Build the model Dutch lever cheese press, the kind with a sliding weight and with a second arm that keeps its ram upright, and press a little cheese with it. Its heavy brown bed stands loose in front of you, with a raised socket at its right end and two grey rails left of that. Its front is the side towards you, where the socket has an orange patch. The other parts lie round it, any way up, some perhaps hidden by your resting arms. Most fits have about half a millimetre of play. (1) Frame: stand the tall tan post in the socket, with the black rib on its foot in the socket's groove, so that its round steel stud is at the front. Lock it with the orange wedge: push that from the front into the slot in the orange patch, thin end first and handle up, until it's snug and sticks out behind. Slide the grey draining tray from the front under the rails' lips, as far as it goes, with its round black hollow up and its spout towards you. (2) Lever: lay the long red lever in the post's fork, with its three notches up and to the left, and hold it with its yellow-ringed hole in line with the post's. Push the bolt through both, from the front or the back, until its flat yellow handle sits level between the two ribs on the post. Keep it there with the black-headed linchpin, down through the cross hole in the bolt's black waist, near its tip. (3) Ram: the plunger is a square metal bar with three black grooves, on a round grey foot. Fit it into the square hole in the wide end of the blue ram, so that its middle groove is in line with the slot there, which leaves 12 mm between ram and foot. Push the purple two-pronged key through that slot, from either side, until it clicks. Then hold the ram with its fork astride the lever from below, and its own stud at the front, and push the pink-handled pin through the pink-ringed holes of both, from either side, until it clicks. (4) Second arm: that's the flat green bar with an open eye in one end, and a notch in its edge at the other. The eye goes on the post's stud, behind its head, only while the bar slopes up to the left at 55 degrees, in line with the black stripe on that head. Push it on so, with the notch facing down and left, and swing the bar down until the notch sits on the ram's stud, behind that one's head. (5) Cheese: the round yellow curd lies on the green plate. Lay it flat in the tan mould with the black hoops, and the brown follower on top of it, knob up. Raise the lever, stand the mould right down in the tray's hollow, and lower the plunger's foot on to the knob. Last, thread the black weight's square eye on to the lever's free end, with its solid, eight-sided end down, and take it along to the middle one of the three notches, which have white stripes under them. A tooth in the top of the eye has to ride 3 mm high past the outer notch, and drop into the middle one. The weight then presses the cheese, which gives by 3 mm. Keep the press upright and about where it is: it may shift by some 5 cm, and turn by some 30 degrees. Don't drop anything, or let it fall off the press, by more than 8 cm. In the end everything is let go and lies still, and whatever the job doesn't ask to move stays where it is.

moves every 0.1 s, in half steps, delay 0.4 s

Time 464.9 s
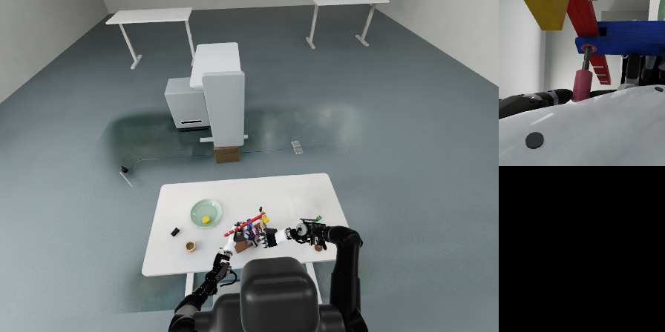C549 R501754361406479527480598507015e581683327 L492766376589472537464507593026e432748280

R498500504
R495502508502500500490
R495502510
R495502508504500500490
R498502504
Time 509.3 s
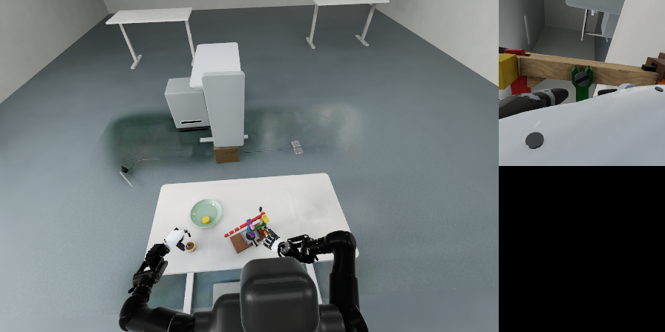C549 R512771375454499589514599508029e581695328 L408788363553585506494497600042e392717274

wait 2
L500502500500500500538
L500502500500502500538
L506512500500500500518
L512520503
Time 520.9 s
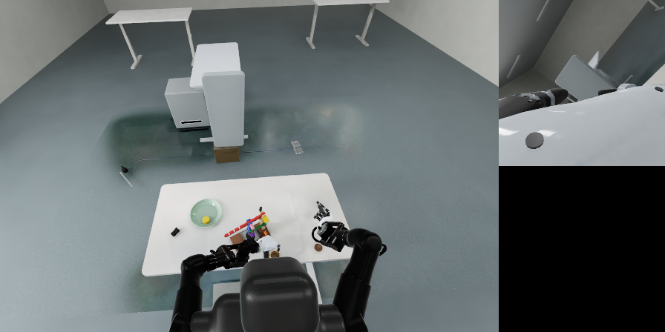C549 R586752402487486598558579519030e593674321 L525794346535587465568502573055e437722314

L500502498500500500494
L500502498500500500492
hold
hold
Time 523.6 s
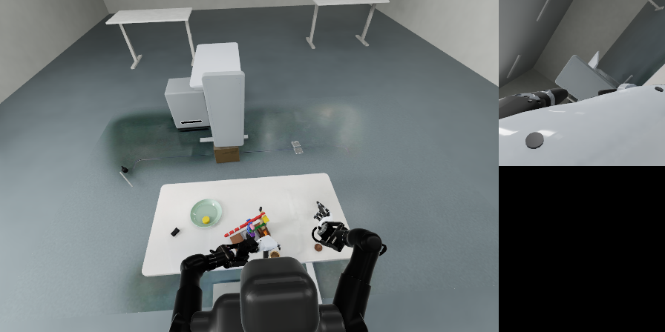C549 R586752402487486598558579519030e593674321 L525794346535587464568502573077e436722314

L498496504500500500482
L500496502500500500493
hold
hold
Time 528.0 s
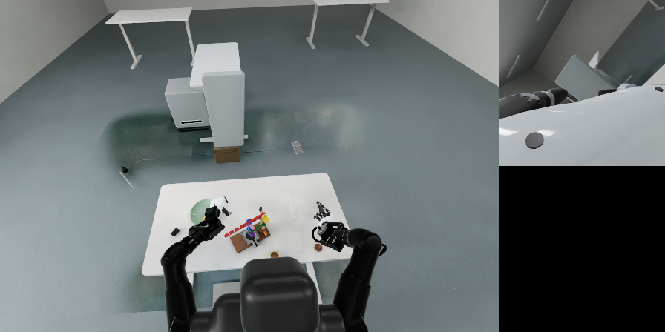C549 R586752402487486598558579519030e593674321 L463770406549585519471496595063e422703317

L484506495
L500500500
hold
hold
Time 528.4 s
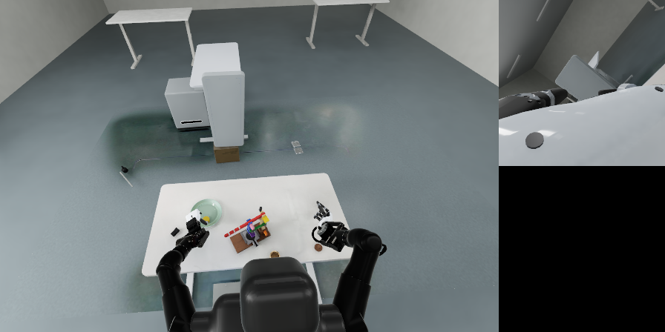C549 R586752402487486598558579519030e593674321 L424790401538587531437500577063e416710312

L502510504
L507520509
L516526505
L518526503
L512518503
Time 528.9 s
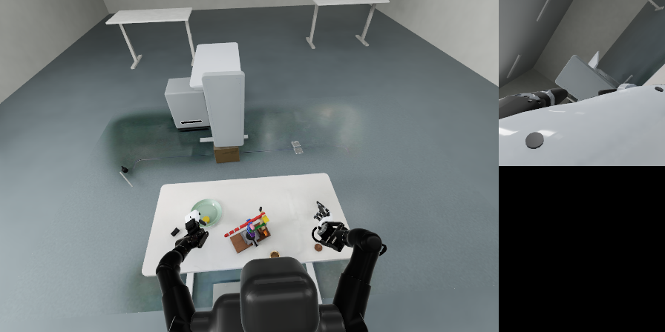C549 R586752402487486598558579519030e593674321 L423790401538587532436499577063e417711311

L512516503
L512516505
L510512501
L508508499498500498489
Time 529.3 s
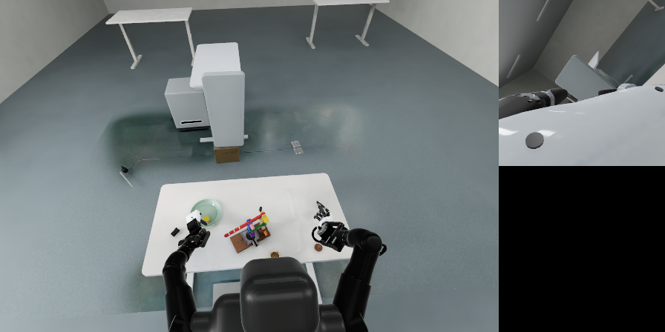C549 R586752402487486598558579519030e593674321 L424794402537587533436499577063e421714312

L504504500498500498489
L504504500500500500490
L504502498500500500494
L504502498500500500460
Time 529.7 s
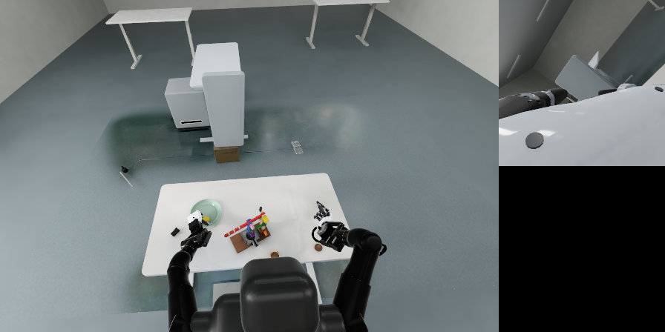C549 R586752402487486598558579519030e593674321 L425796403537587532436499577061e424716313

L502502500500500500460
L500502500500500500462
L502502498500502500462
L504500498500502500462
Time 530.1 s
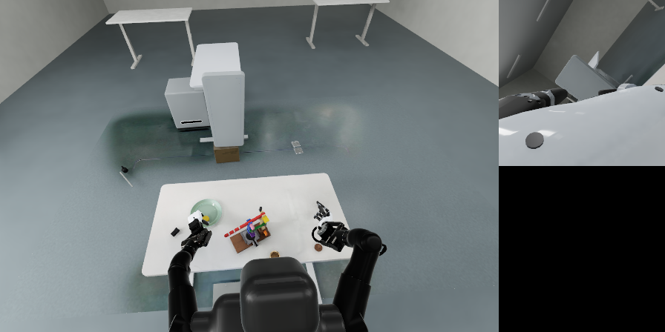C549 R586752402487486598558579519030e593674321 L426796403538587532436500577045e425717313

L500488500
L498476500
L496480502
L496476504
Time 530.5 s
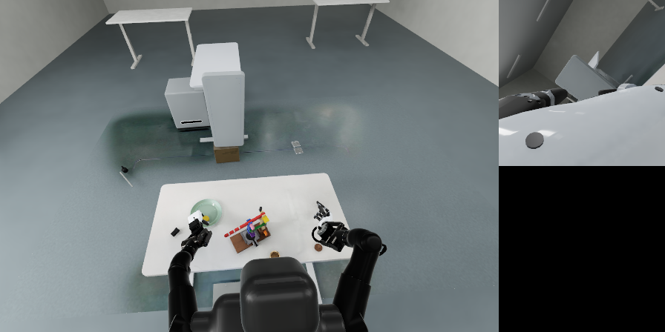C549 R586752402487486598558579519030e593674321 L426796403538587532436500577043e424717313

L498472502
L496464506
L494476506
L496488504
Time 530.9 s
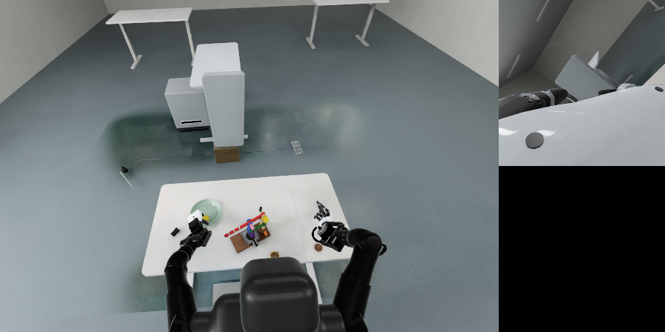C549 R586752402487486598558579519030e593674321 L426794402538587531436500577043e422714313

L498496502
L498496502
L498496502
L498496502
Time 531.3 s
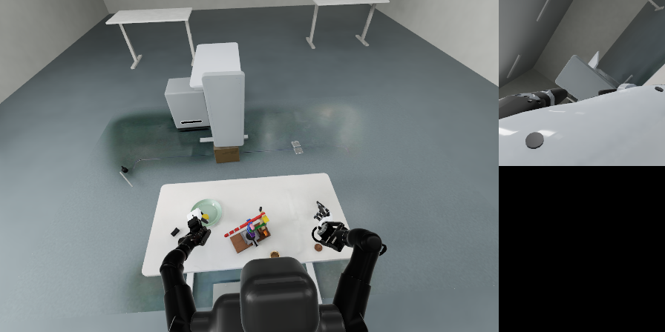C549 R586752402487486598558579519030e593674321 L426790403538587532436500577043e419711313

hold
hold
hold
hold
L512496501498504498490e498498500
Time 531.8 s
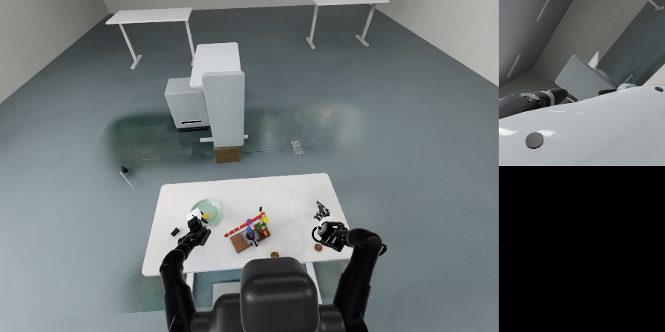C549 R586752402487486598558579519030e593674321 L426789403538587532436500577043e419711313

L546482503498514494490e492492499
L588456505499528488490e484484497
L620422505501544484490e474478494
L634384502509554487490e469472492
L631350496517558493490e467468489
L619324487524558500490e467466488
L594316477531554508490e469468486
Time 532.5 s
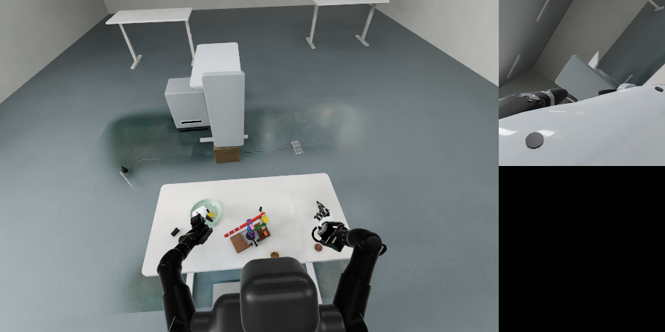C549 R586752402487486598558579519030e593674321 L439782403548585525449504586043e417709312

L570322469535548515490e471470484
L545346465533538516490e475474486
L526382470527526516490e481480489
L511432481517514511490e488488493
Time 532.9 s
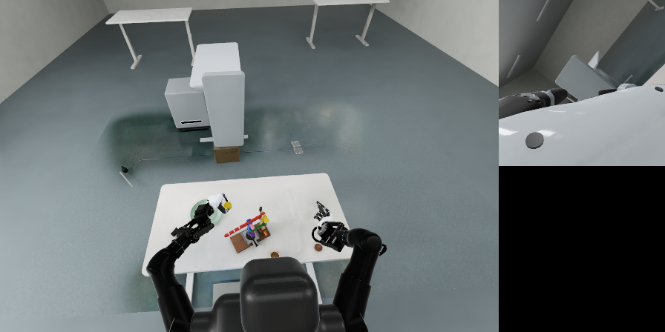C549 R586752402487486598558579519030e593674321 L466750401558581514489491599043e411703310

L505474490508504505490e494496496
L500496496
hold
hold
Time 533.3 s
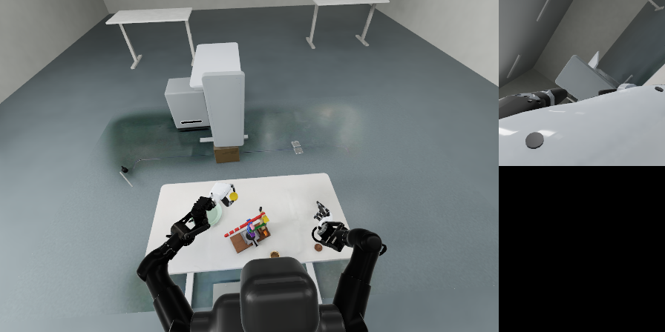C549 R586752402487486598558579519030e593674321 L474721395552583518515470594043e406698308

hold
L538514473492512499490e508508505
L628546397476542500490e529524518
L714572297460574501490e552542532
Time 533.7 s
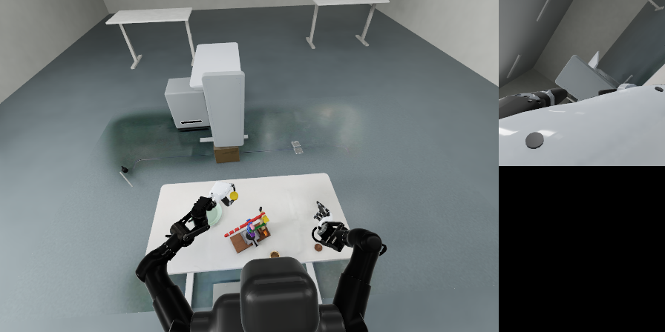C549 R586752402487486598558579519030e593674321 L475719394551584519516469594043e406698308

L649546351474554500490e538530523
L629532327478558502490e545534521
L625532281473570506490e555540520
L603520301480564504490e551534518
L538504417494526502490e523516508
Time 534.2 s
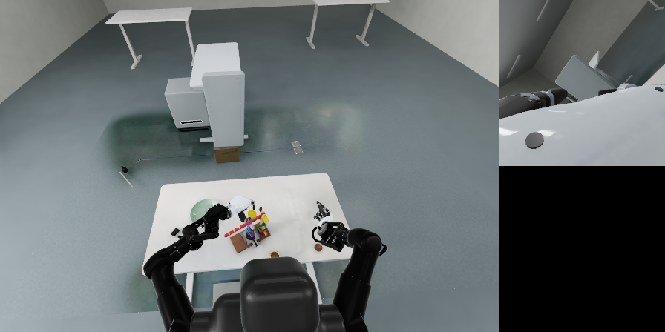C549 R586752402487486598558579519031e593674321 L499728370552585488545485588043e412703311

L509500481498506500490
hold
hold
hold
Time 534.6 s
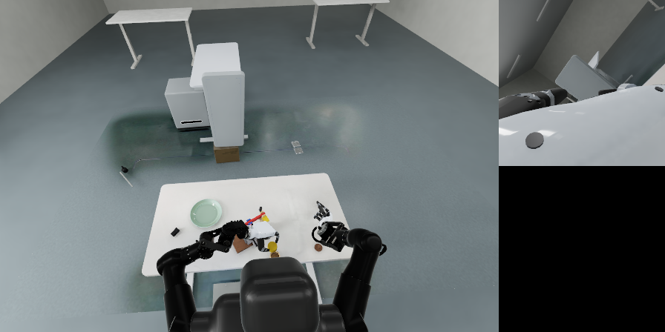C549 R586752402487486598558579519031e593674321 L518733336538583459575498566043e420708314

hold
L506514506498498500490e504508498
L514550529496488498490e512522497
L523600548494476500490e521542494
L524640552494472504490e533558488
L525664542498474506490e539566483
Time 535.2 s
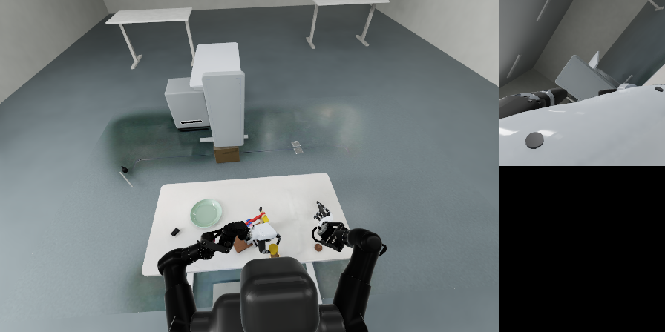C549 R586752402487486598558579519031e593674321 L519733335538582458576498565043e421710314

L520672522502480506490e542566477
L518656501506488506490e538560475
L515622487508494507490e532546476
L511572485504498504490e521530486
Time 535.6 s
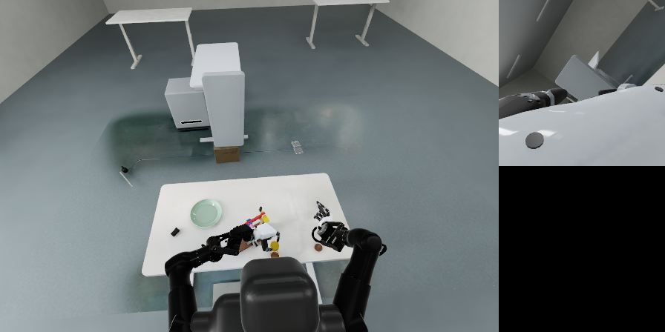C549 R586752402487486598558579519031e593674321 L523756345543583464564500577043e425717313

L507526490e509512493
L504506498
hold
hold
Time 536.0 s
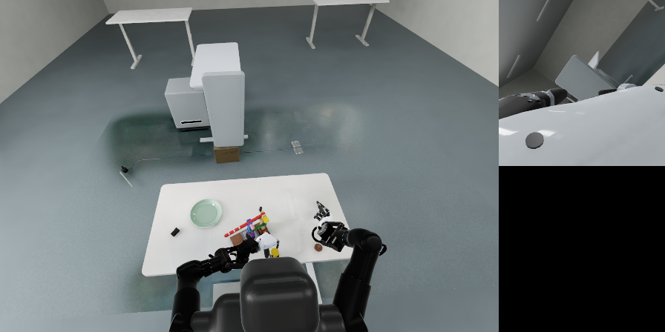C549 R586752402487486598558579519031e593674321 L526784347541587471558500582043e432728309

hold
hold
L500504500498500500490
L500508500494500500490
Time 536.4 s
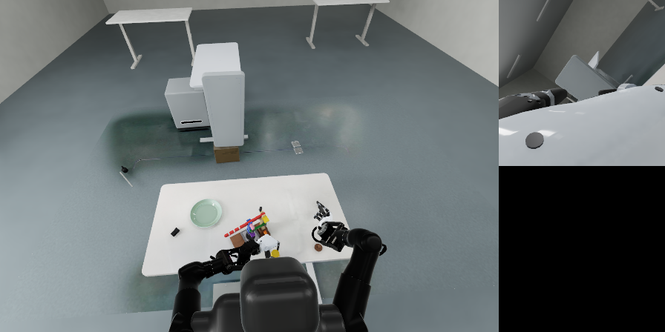C549 R586752402487486598558579519031e593674321 L526786346541587471558500582043e433729308

L500510500490500499490
L500508500490500499490
L500504502
L500504502
L502506500
L502504500e501490508
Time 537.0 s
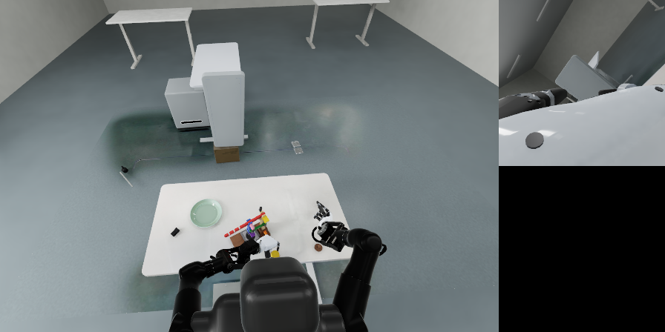C549 R586752402487486598558579519031e593674321 L526788346541585467558504581043e434729308

L500506500e501490508
L497502508
L496504504
L498506502
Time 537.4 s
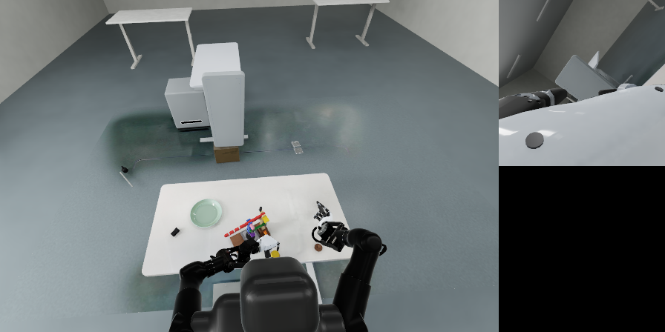C549 R586752402487486598558579519031e593674321 L526789345541584466558505581043e435729308

L500508502
L500506502
L500506500
L500508500
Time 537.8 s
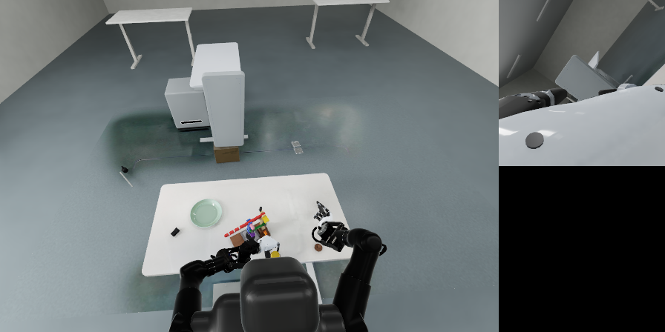C549 R586752402487486598558579519031e593674321 L526790346541584466558505581043e435728309

L500506498
Le502492506
Le502492506
L498498504
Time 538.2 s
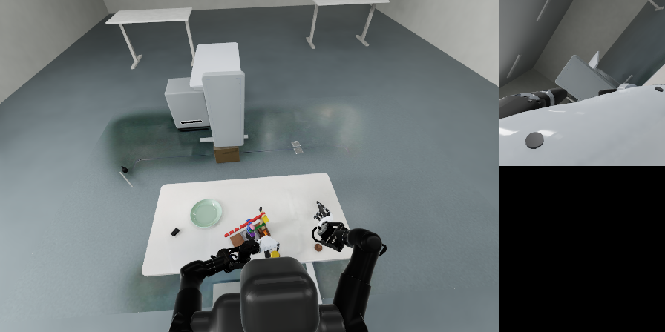C549 R586752402487486598558579519031e593674321 L526791346541585466558504581043e435728309

L498500504
L498500504
hold
hold
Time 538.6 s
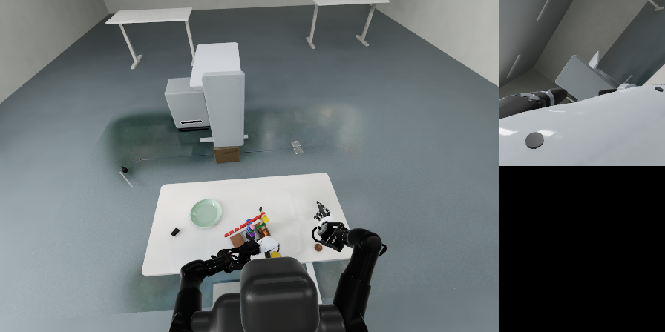C549 R586752402487486598558579519031e593674321 L527792345541584466558505581043e436728310

hold
R500500500500500500510 L498500500500500502514
R500500500500500500510
R500500500500500500506 L500500500500500500496
L500500500500500500493
hold
R500500500
R500500500
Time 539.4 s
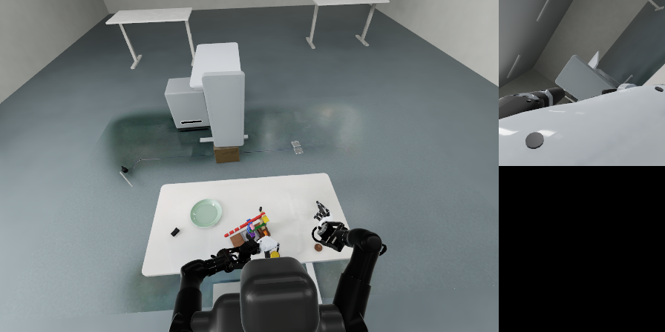C549 R586752402487486598558579519037e593674321 L526792346541585466558505581045e436728310

L500500500500500500509
L500500500500500500509
hold
hold
hold
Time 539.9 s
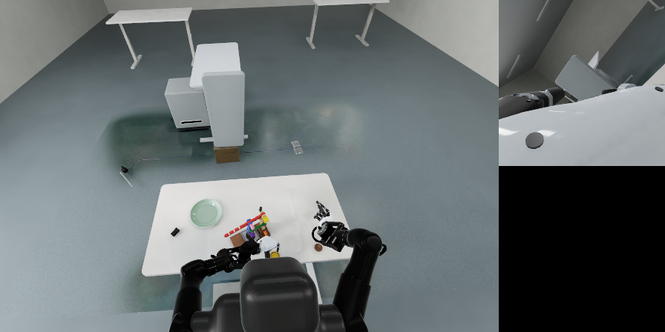C549 R586752402487486598558579519037e593674321 L526792346541585466558505581043e436728310

hold
L500500500500500500522
L500500500500500500522
L500500500500500500511
hold
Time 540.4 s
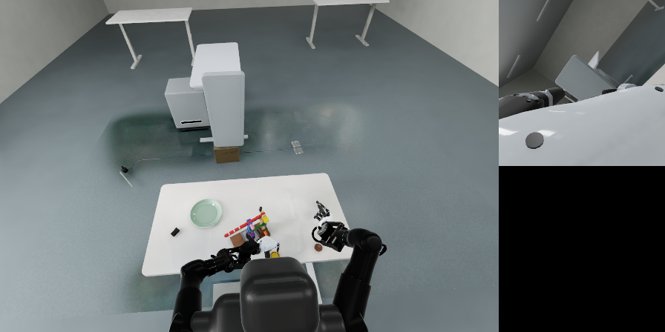C549 R586752402487486598558579519037e593674321 L526792346541585466558505581045e436728310

hold
hold
hold
L500498500
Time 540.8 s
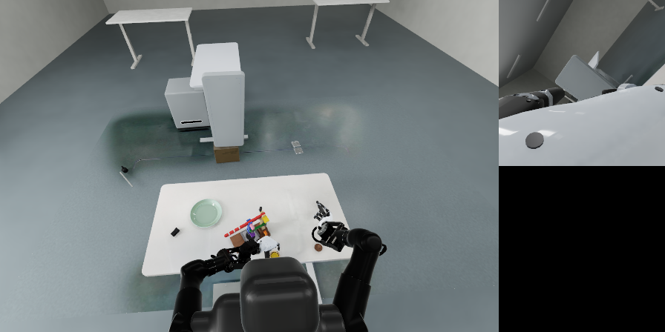C549 R586752402487486598558579519037e593674321 L526792346541585466558505581064e436728310

L498496502
L496492502
L496490504
L496488506
Re484494505 L496488506
Re481492507 L496490504
R492498501 L496492504
L498494502
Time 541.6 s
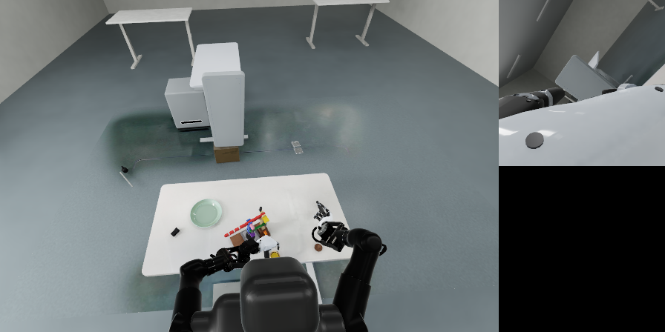C549 R586752402487486598558579519037e592674321 L526791346541585466558505581064e435727310

L498492504
L498492504
L498492504
Re479492506 L498492502e495486510
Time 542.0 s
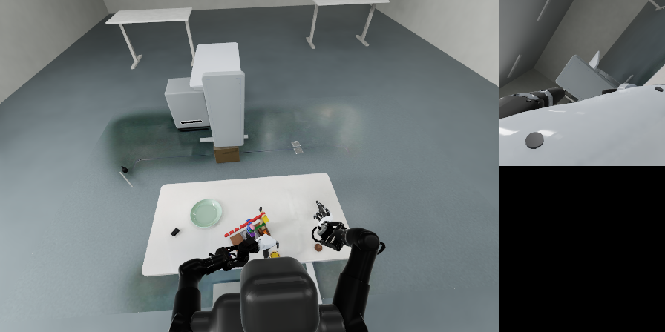C549 R585751402487485598558579519037e591673321 L525789347541585466558505581064e434726310

Re477492506 L496490504e495484510
R494498502 L495488508
L498490506
R504502498 L498492504
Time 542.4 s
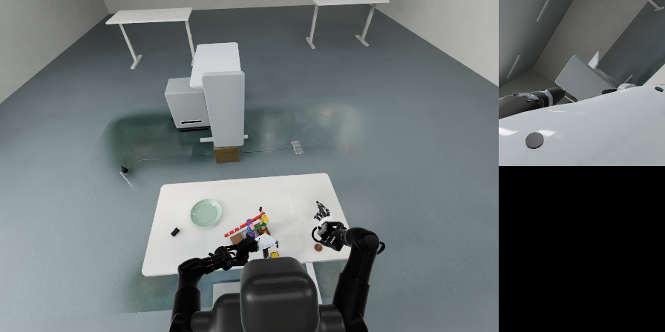C549 R586752402488486598558579519037e590673321 L524788347541585466558505581064e433725311

L498494504
Re484494505
Re484494505
R494498502
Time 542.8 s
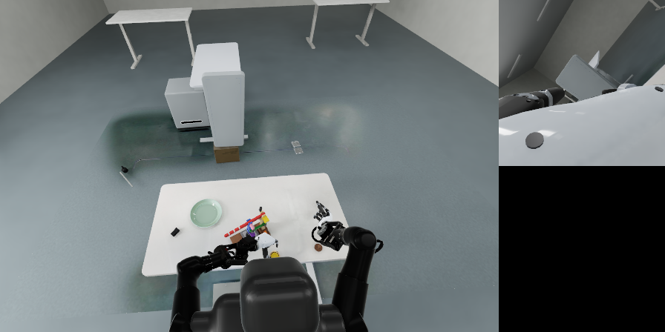C549 R585751402487486598558579519037e588672322 L523786348541585466558505581064e432723312

hold
hold
Re498498500
R498500500500498500500e500500500
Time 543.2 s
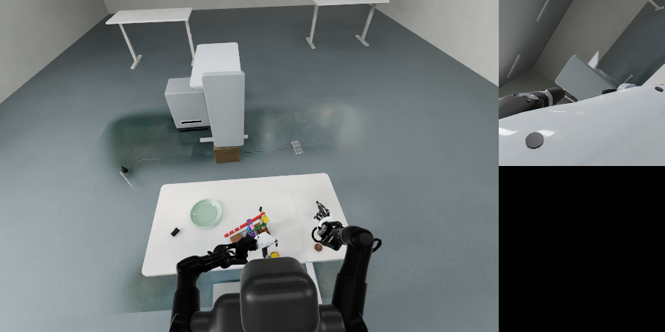C549 R585752402487486598558579519037e586672323 L523786349541585466558505582064e432723312

R494502502498494498500e502500500
R492504499498492496500e504502498
R492504499498490494500e508504499
R488508499498486494500e510504497
R486512497496484494500e512506497
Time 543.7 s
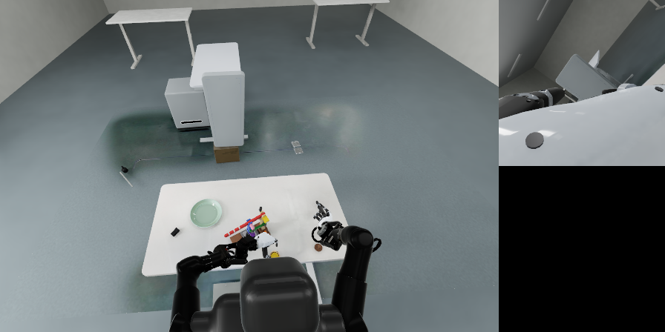C549 R585752402486486598558579520037e586672323 L523786349541585466558505581064e432723312

R484512495497482492500e514506497
R484512493497480490500e516506495
R485516491497478490500e518508495
R485516489497478488500e518508495
